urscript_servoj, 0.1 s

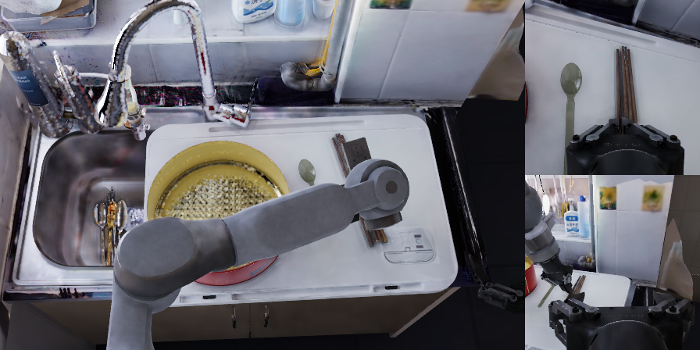R joints -105 58 71 134 41 -33 -22, 421 -348 160, 93 24 -27, 25 -97 2, 102. L joints 162 89 -111 -66 -155 2 -69, 607 -144 11, 44 -5 -90, 19 -97 15, 6. Camera 95 64 1095, 46 -2 -89, -5 -100 0
servoj([-1.8298, 1.0184, 1.2430, 2.3338, 0.7146, -0.5797, -0.3848]) # right
rq_move(0) # right
servoj([2.8282, 1.5599, -1.9446, -1.1563, -2.7009, 0.0407, -1.2036]) # left
rq_move(240) # left

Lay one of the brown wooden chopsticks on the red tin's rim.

servoj([2.8279, 1.5590, -1.9438, -1.1609, -2.7013, 0.0350, -1.2043]) # left
rq_move(255) # left
